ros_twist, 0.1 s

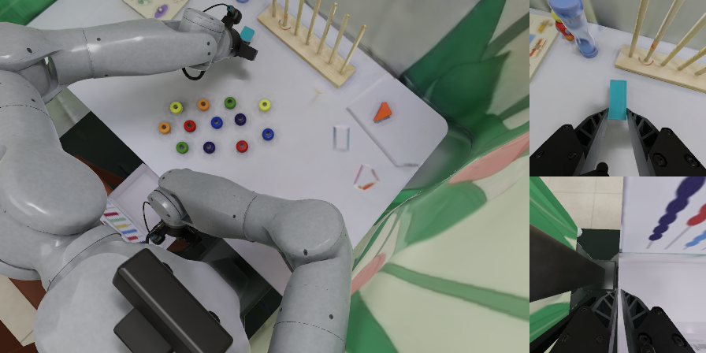R 23 165 -43, -34 -1 -94, -3 100 -1, 3. L 460 370 56, 48 14 -86, 30 -95 2, 26. Camera 157 -17 958, 13 12 -98, 70 -71 0

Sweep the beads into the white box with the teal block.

right_twist: {linear: {x: 0.000, y: 0.000, z: 0.000}, angular: {x: 0.00, y: 0.00, z: 0.00}}
right_gripper: {position: 0.000}
left_twist: {linear: {x: -0.060, y: -0.036, z: 0.002}, angular: {x: -0.02, y: -0.01, z: -1.09}}
left_gripper: {position: 0.019}
